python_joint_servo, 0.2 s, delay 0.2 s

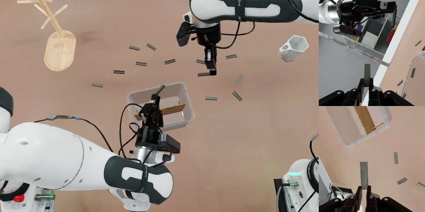R joints 12 23 34 -98 0 87 -32, 340 -159 244, -49 -22 -85, 87 -23 -44, 13. L joints -88 21 -6 -137 97 89 -93, 245 41 227, 99 -17 1, -6 -42 -91, 13. Camera -93 20 1037, 36 1 -93, -1 -100 -1
right.servo_j([0.217, 0.408, 0.586, -1.704, -0.001, 1.514, -0.552])
right.gripper.move(0.013)
left.servo_j([-1.535, 0.360, -0.109, -2.399, 1.695, 1.554, -1.623])
left.gripper.move(0.013)

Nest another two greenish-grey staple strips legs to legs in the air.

right.servo_j([0.149, 0.307, 0.646, -1.777, 0.126, 1.413, -0.776])
right.gripper.move(0.000)
left.servo_j([-1.594, 0.524, -0.147, -2.285, 1.817, 1.401, -1.308])
left.gripper.move(0.000)
